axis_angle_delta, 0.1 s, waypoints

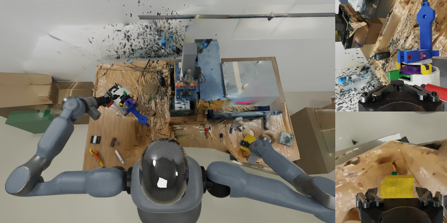R 208 -524 30, 22 -14 -97, 52 85 -1, 83. L 485 286 255, 54 -51 -67, -42 52 -74, 0. Camera -16 -15 1283, 36 1 -93, -1 -100 -1

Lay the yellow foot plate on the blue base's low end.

right position: 0.0 0.0 -0.1; rotation: -0.19 -0.07 0.98 0.5; gripper: 8.4
left position: -0.1 0.0 -0.1; rotation: 0.46 -0.89 0.02 0.6
